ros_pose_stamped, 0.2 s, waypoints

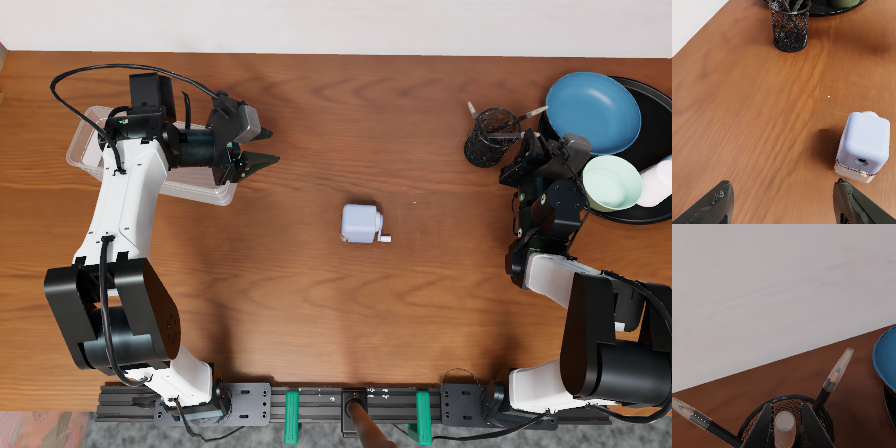R 445 -301 186, 99 -10 -7, -11 -95 -29, 10. L 394 150 228, 26 -86 -45, -96 -29 -1, 43. Camera 32 43 895, 33 0 -94, 1 -100 1
right_pose: {position: {x: 0.4445, y: -0.3015, z: 0.1862}, orientation: {x: -0.717, y: 0.141, z: -0.679, w: 0.067}}
right_gripper: {position: 0.0096}
left_pose: {position: {x: 0.3944, y: 0.1504, z: 0.2279}, orientation: {x: 0.680, y: -0.510, z: 0.425, w: 0.310}}
left_gripper: {position: 0.0430}

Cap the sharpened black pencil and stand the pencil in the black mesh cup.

right_pose: {position: {x: 0.4574, y: -0.2983, z: 0.1641}, orientation: {x: -0.714, y: 0.146, z: -0.682, w: 0.067}}
right_gripper: {position: 0.0000}
left_pose: {position: {x: 0.3965, y: 0.1515, z: 0.2225}, orientation: {x: 0.682, y: -0.503, z: 0.423, w: 0.321}}
left_gripper: {position: 0.0438}
